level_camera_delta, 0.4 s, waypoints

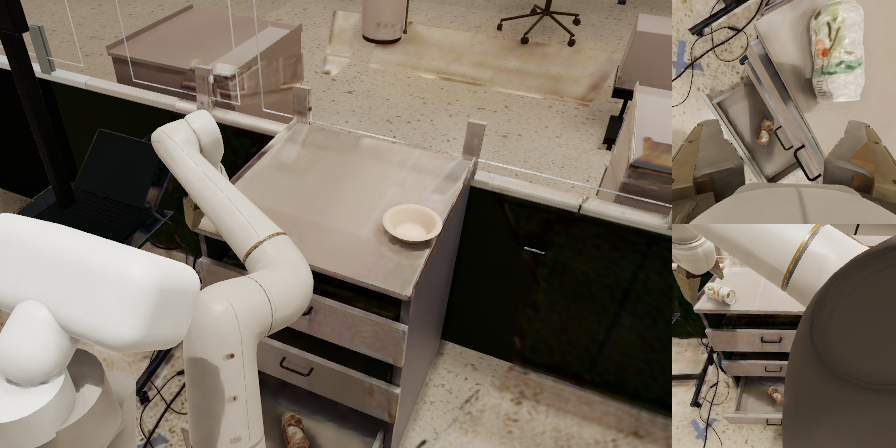R -260 800 1042, 1 93 36, 79 -23 57, 96. Camera 1678, 1 62 78, 100 -2 0

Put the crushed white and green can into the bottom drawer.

R523513593499499500501
